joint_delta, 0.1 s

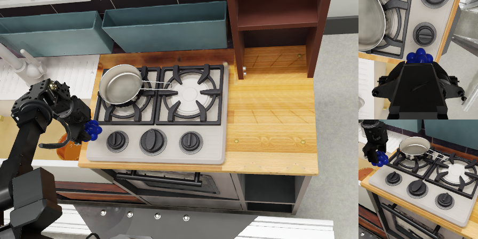R joints 24 6 25 1 60 101, 261 119 78, 0 0 -100, -98 -21 0, 41. Camera 3 -249 717, 38 23 -89, 9 -97 -22

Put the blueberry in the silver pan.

R425561370496563274459
